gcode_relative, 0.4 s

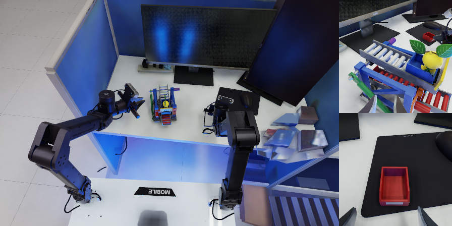R 478 -325 50, 86 -26 -45, -29 -96 0, 56. L 405 90 187, 61 -74 -28, -78 -63 -3, 16. Camera -171 -44 946, 56 0 -83, 4 -100 3

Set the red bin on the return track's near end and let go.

T1 G91 G1 X-0.8 Y-5.2 Z-9.6 A0.1 B-0.4 C-0.3 S56.2
T2 G91 G1 X0.0 Y0.0 Z0.0 A0.0 B0.0 C0.0 S16.5
